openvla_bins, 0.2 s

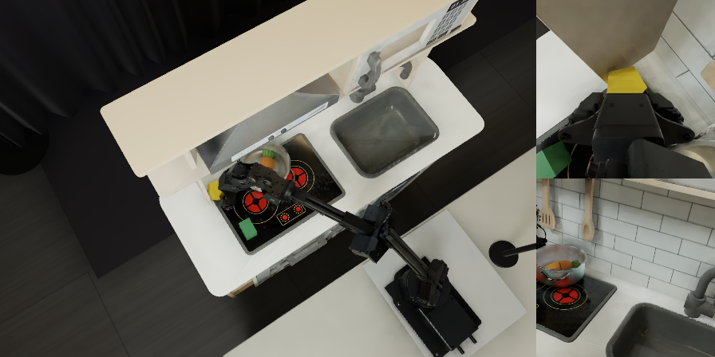R -102 31 969, -48 26 84, 6 -94 32, 50. Camera 953, 1 -31 -95

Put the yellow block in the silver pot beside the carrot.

128 131 134 126 128 131 255
